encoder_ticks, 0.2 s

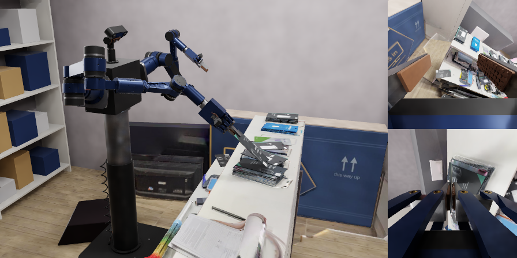R joints 6 37 -96 -126 -56 -16, 707 -279 479, 77 4 -64, -63 -4 -77, 3. L joints -95 -68 -144 103 -129 148, 315 526 580, 79 0 -62, 30 -87 38, 75. Camera 1024 -1677 1022, -32 88 -34, 94 34 0
2111,2474,957,616,1413,1869,3,968,1270,404,3220,578,3728,75

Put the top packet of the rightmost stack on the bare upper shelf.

2114,2416,992,663,1453,1790,0,968,1270,404,3220,578,3728,75
